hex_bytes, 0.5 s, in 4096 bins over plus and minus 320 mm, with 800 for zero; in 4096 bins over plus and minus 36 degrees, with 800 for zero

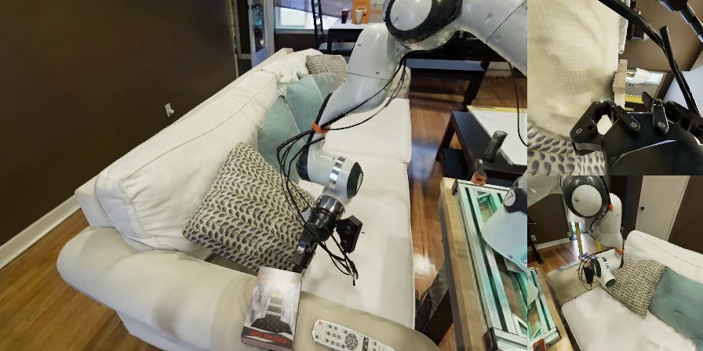R 53 585 427, -54 16 -83, -4 -98 -17, 64. Camera 961, -2 58 82, 100 4 0

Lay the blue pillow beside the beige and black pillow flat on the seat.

7579CE653AD88F667D464
